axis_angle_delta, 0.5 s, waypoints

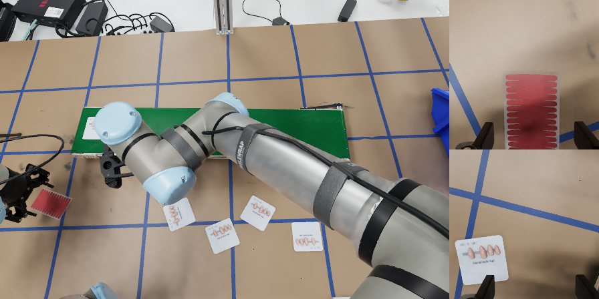R 413 173 85, 0 1 -100, 97 25 0, 82. L 384 524 42, 0 0 -100, 93 -36 0, 79. Camera 173 -22 811, 41 4 -91, -2 -100 -5

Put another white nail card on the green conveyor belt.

right position: -7.2 -3.0 -4.2; rotation: 0.00 -0.04 1.00 7.0; gripper: 8.3
left gripper: 7.9
